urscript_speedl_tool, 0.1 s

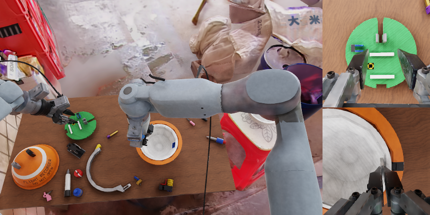R -75 828 330, 0 100 0, -99 0 10, 4. L -373 831 424, 37 91 20, 46 0 -89, 39. Camera 1381, 0 87 50, 100 0 0

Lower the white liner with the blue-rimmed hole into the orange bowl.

speedl(in_tool([0.000, 0.001, 0.004, 0.00, 0.00, 0.00]), a=5) # right
rq_move(211) # right
speedl(in_tool([0.000, 0.000, 0.000, 0.00, 0.00, 0.00]), a=5) # left
rq_move(154) # left
